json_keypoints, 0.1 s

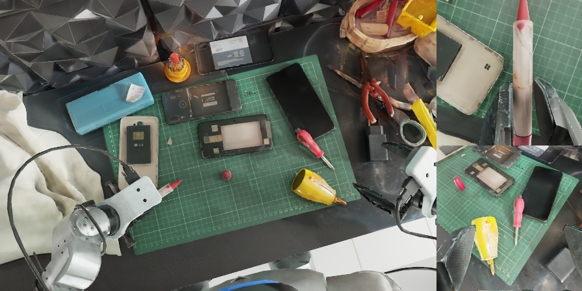R 158 -253 150, 65 50 -57, 57 -82 -7, 76. L 208 124 40, 15 -47 -87, -95 -30 0, 15. Camera 145 5 822, 16 -5 -99, -27 -96 0
{"right": {"points": [79.4, -312.8, 218.8, 130.3, -213.5, 153.4, 184.9, -292.6, 146.7]}, "left": {"points": [189.7, 180.9, 144.4, 191.3, 118.8, 40.2, 224.4, 129.3, 40.3]}}

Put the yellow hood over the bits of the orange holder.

{"right": {"points": [78.2, -300.1, 188.4, 120.1, -197.5, 121.9, 182.2, -270.5, 117.6]}, "left": {"points": [189.7, 180.9, 144.5, 198.4, 121.1, 40.3, 217.5, 127.1, 40.4]}}
